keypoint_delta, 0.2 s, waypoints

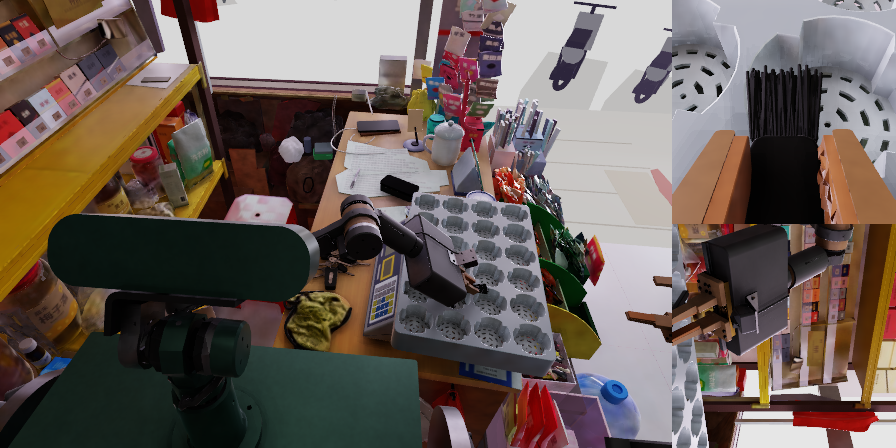R 439 480 353, -98 0 22, 0 -100 0, 72. L 235 590 474, 76 65 0, 0 1 -100, 15. Base. Camera 772, -1 68 74, 100 2 0

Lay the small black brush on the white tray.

R500500500 L500501500500500515500501486 B500500500
